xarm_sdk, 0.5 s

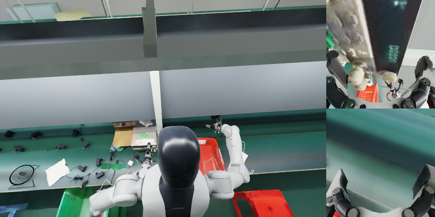R 555 -443 158, 74 31 -60, 38 -93 -2, 120. L 363 162 151, 98 -14 -13, 13 -2 99, 117. Camera -90 42 1258, 62 -2 -79, -6 -100 -3
right.set_servo_cartesian([554.6, -443.4, 157.6, -178.3, -53.2, 20.8])
right.set_gripper_position(850)
left.set_servo_cartesian([362.7, 162.3, 151.2, 97.3, -0.1, 82.1])
left.set_gripper_position(830)

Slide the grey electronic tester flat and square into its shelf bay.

left.set_servo_cartesian([382.0, 165.6, 164.4, 95.4, -0.1, 83.0])
left.set_gripper_position(811)
